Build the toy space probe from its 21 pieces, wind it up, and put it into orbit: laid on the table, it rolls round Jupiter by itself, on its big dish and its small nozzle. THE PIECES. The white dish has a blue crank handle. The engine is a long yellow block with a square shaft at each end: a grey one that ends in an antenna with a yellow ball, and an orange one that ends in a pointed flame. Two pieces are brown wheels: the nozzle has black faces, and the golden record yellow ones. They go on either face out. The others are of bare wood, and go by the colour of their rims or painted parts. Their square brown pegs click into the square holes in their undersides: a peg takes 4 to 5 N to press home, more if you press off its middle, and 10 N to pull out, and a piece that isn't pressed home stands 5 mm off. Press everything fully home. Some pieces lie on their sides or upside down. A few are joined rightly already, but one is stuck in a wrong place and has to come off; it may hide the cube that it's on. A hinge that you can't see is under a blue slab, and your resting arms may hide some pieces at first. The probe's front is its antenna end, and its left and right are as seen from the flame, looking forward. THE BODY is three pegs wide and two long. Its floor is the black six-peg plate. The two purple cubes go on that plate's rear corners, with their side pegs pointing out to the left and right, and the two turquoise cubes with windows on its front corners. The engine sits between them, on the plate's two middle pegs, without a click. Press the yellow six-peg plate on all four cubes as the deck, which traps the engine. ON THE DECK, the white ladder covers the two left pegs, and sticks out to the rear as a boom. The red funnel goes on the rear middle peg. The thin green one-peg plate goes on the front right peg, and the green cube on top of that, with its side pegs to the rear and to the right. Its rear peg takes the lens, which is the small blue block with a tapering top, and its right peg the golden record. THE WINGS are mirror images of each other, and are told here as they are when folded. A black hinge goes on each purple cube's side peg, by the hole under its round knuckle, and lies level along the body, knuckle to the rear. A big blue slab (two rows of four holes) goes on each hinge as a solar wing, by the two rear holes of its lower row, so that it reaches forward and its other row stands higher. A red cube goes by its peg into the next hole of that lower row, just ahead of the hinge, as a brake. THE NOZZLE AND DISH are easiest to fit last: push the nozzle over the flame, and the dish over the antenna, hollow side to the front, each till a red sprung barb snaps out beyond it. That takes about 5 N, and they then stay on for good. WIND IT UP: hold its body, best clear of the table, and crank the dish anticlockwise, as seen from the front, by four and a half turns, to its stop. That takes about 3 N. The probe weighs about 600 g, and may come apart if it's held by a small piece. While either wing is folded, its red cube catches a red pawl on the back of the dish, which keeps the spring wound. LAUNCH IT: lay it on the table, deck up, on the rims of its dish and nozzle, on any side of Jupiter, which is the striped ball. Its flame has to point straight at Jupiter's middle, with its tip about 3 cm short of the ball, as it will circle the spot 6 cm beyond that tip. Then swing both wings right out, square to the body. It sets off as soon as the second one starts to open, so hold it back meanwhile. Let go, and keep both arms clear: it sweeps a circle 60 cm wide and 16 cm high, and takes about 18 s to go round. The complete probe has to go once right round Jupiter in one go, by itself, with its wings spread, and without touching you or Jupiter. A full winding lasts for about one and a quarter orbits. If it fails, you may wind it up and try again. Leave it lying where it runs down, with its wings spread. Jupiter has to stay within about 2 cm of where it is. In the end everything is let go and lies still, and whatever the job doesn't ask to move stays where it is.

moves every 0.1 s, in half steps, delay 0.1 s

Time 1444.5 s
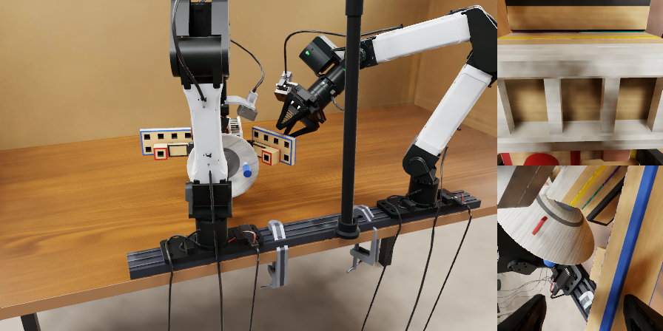C524 R518582484429564470536569562050 L480591492499600498507498400063

R468518488490562485500
R472516505494554487500
R476516514496548491500
R475514517500542493500
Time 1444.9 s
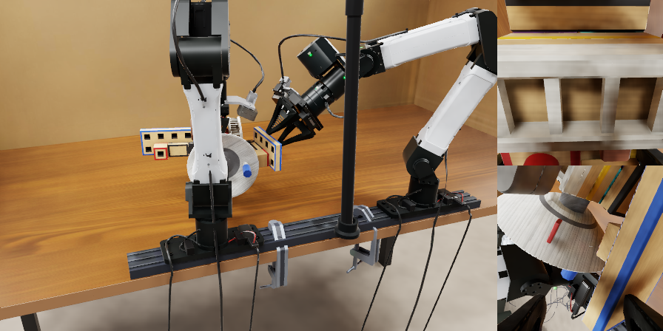C524 R514583477426565482550571550050 L480591492499600498507498400063

R476516514501536494500
R477516516503532493500
R483514521503526493500
R483512521504522495500
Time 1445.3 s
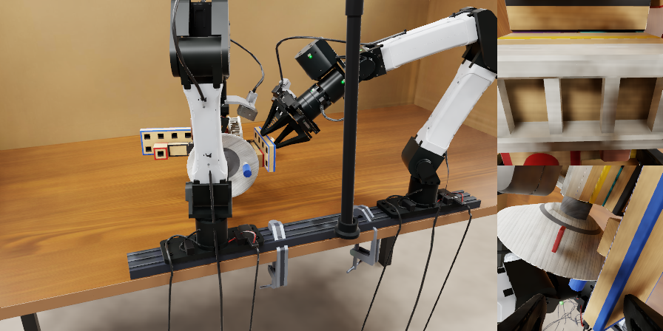C524 R511583475425565489556571542050 L480590493499600498507498400063

R479506519505522497500
R476504514506522498500
R477502516506520498500
R476496519506520498500
